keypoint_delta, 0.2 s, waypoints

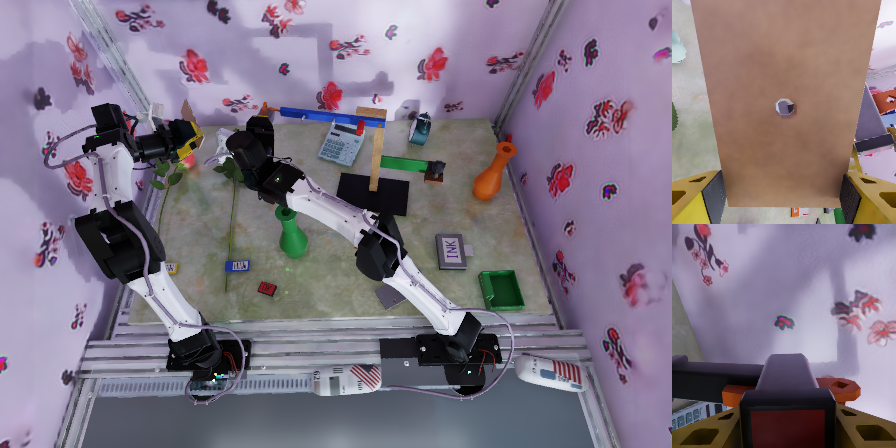R -202 661 669, -10 15 98, 17 -97 17, 38. L -368 677 654, 72 38 58, 54 -83 -12, 57. Camera 942, -2 86 51, 100 2 0

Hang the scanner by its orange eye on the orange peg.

R501499500506485503501511498 L500500500494509501506490499
